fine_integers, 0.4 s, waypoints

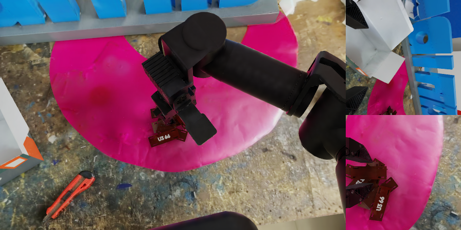R 394 -46 44, 4 -8 -100, -45 89 -9, 42. L 262 446 297, 75 -31 -58, -38 -93 1, 103. Camera 148 -23 850, 29 -1 -96, -14 -99 -4
39388,-4607,4389,-7285,30327,-1350,4193,26203,44563,29662,25931,-5013,13277,10300

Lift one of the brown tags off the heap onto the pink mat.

39362,-4701,3525,-7239,30325,-1549,1757,26203,44563,29662,25931,-5013,13277,10300
